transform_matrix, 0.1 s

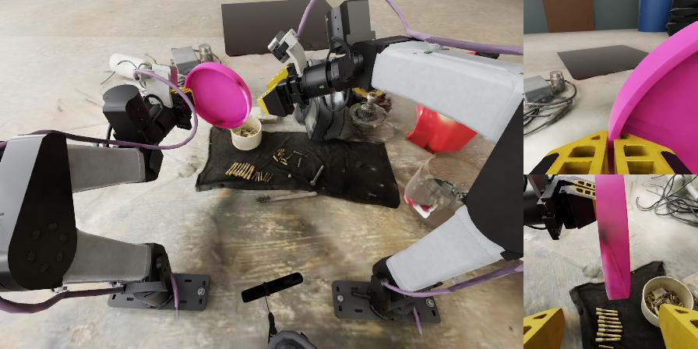R 339 17 255, 23 87 -43, 96 -28 -6, 59. L 389 213 221, 96 -27 -2, -27 -96 0, 2. Camera -107 5 553, 61 4 -79, 5 -100 -1
right matrix: 0.174 0.957 0.231 0.339 0.397 -0.283 0.873 0.017 0.901 -0.060 -0.430 0.255; gripper: 0.059
left matrix: 0.020 -0.268 0.963 0.389 -0.001 -0.963 -0.268 0.213 1.000 0.004 -0.019 0.221; gripper: 0.002

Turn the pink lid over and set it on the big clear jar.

right matrix: 0.113 0.964 0.240 0.342 0.374 -0.265 0.889 0.018 0.921 -0.010 -0.390 0.273
left matrix: 0.021 -0.257 0.966 0.387 0.003 -0.966 -0.257 0.214 1.000 0.008 -0.019 0.220; gripper: 0.000
